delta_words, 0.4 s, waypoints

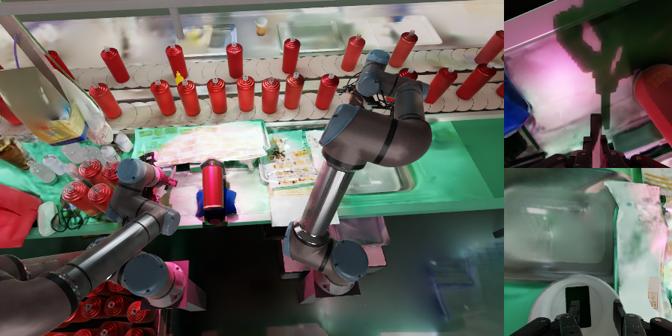R 427 942 797, -8 98 -17, -99 -10 -11, 40. L -348 968 525, 6 92 39, -96 -6 29, 11. Camera 1072, -1 86 52, 100 1 0

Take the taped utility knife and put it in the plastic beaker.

R right 0 open 1 L right 133 up 63 away 74 tipaway 13 cw 7 tipright 2 close 11
